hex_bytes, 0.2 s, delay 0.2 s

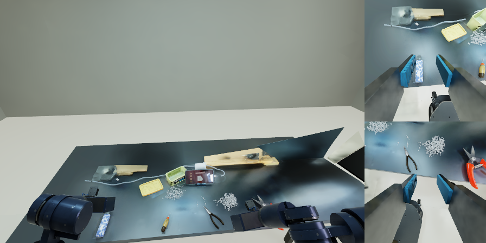R 226 631 370, -11 88 47, 98 1 21, 35. L -310 607 423, 0 79 61, 100 -1 0, 35. Base. Head 0 30. Camera 758, 0 50 87, 100 0 0

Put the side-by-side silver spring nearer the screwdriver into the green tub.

800800800800800800A108008008008008008009F987C7EF7F4800800
